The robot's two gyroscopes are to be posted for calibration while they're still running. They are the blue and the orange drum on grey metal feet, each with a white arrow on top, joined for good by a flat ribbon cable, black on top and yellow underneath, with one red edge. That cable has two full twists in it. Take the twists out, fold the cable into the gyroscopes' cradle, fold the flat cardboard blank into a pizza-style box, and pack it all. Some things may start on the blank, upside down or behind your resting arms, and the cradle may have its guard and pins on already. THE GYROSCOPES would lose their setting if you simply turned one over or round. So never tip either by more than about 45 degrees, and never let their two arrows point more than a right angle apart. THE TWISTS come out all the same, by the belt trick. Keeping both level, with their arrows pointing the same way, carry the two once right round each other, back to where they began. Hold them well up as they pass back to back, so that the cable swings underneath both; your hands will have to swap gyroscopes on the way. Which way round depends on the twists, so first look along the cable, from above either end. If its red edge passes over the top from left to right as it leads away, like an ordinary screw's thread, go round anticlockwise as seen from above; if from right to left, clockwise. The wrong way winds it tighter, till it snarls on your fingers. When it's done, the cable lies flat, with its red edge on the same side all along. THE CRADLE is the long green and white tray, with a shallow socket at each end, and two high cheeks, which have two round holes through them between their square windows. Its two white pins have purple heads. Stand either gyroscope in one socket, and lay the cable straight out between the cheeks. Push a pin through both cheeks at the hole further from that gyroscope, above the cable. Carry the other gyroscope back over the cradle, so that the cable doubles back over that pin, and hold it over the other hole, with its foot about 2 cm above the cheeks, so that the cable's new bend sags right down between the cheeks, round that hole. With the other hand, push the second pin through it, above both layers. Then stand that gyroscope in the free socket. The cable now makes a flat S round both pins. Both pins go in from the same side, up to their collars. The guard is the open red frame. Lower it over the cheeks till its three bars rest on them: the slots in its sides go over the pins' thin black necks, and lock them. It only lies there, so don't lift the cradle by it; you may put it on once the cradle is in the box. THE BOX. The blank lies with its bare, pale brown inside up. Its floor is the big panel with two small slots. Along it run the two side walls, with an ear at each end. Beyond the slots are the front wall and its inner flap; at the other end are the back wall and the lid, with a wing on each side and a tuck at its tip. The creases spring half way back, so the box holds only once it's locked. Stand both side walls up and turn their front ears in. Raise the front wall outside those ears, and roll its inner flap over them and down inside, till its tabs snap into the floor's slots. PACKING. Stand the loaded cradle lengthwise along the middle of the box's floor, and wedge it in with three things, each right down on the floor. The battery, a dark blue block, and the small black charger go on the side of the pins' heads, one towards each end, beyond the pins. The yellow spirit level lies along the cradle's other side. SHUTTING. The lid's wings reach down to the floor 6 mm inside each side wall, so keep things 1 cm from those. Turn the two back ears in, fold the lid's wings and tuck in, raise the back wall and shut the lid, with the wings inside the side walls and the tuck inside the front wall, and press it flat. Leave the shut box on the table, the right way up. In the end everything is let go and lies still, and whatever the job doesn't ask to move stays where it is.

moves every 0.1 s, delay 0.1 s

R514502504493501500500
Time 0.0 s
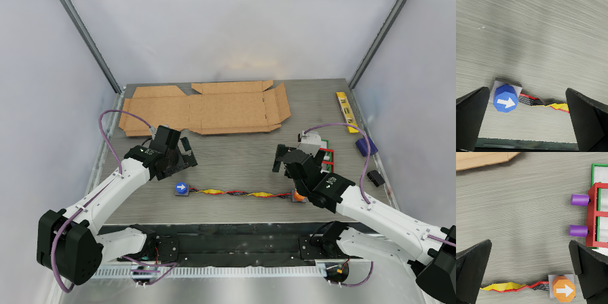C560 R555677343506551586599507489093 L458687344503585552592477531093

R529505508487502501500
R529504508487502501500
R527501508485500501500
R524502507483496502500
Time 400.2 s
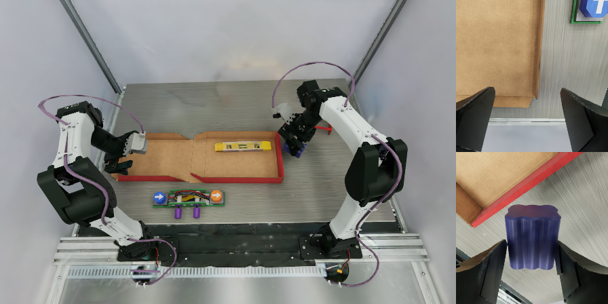C560 R559683359473596507557510582055 L415680343542591500502499400080

R460481494502495504490
R454481495502493504490
R462482497502495504490
R460487495501494504490
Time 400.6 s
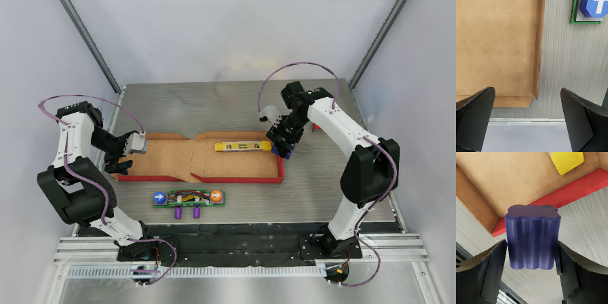C560 R547681358471596506549509587055 L415680343542591500502499400080

R460490493500495504490
R453490494500493504490
R460488496500495504490
R458488495500494504490
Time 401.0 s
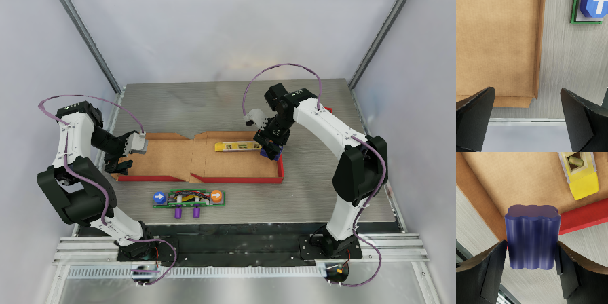C560 R537683356471596502540510591055 L415680343542591500502499400080

R459487493500494504490
R453488492500492504490
R461488492500494504490
R459488491499494504490
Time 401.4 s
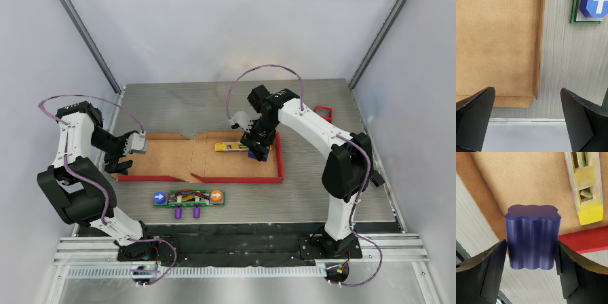C560 R525683355471596499532511594055 L415680343542591500502499400080

R460488491498494504490
R453487491499493505490
R462487491499494505490
R460488487498493505490
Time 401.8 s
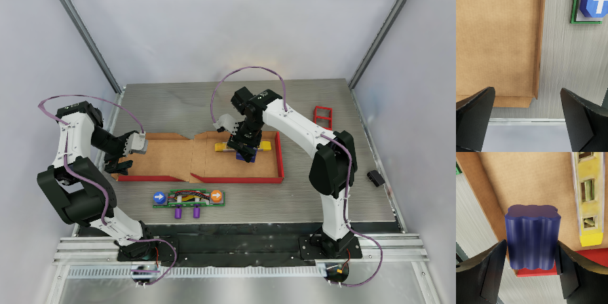C560 R514684354470595496524511597055 L415680343542591500502499400080

R459486487497493504490
R454486489498492505490
R462487489498493504490
R468488484497494504490
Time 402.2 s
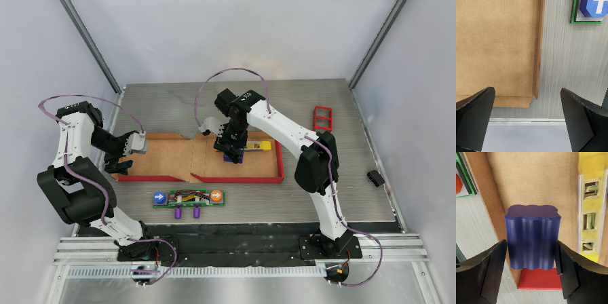C560 R502685353470595492514512598055 L415680343542591500502499400080

R474486485497495503490
R476485489498496504490
R476485489498495504490
R480486488498496504490
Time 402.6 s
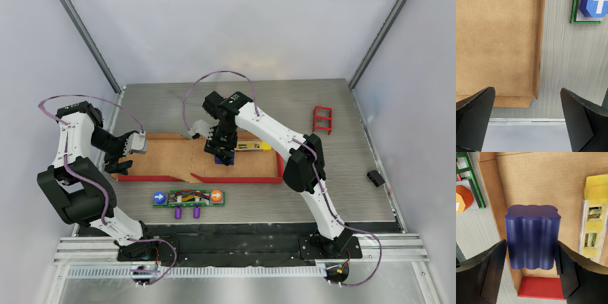C560 R496685352470595491511513599055 L415680343542591500502499400080

R483486488498496503490
R485486488498497503490
R485485489498497504490
R486486489498496504490
